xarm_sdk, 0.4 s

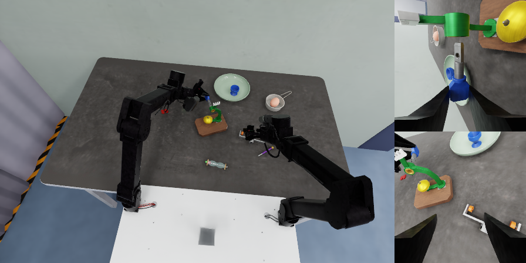R 327 -163 113, 60 44 -66, 26 -90 -36, 70. L 497 50 115, 34 -79 -50, -18 47 -86, 27. Camera -181 40 911, 52 3 -86, 9 -100 1
right.set_servo_cartesian([327.1, -163.0, 113.1, -151.6, -41.0, -3.0])
right.set_gripper_position(680)
left.set_servo_cartesian([496.5, 49.8, 115.3, -120.1, 1.0, -157.2])
left.set_gripper_position(257)

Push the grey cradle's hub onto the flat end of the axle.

right.set_servo_cartesian([323.2, -167.7, 117.0, -149.4, -41.6, -2.7])
right.set_gripper_position(679)
left.set_servo_cartesian([496.6, 49.8, 115.4, -120.1, 1.0, -157.2])
left.set_gripper_position(60)
